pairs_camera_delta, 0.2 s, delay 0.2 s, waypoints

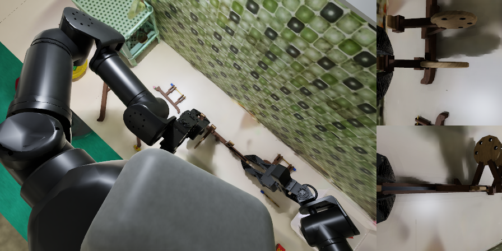R 235 142 826, -53 -35 77, 67 -73 12, 16. L 53 -35 763, 33 -23 91, -75 -65 10, 23. Camera 851, 0 -15 -99

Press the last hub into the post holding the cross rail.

R: position x=-1 y=+0 z=+0 rotation rx=+0.0 ry=-0.1 rz=+0.0 grip=-16 | L: position x=-2 y=+3 z=+11 rotation rx=-0.2 ry=-0.3 rz=+0.0 grip=-23
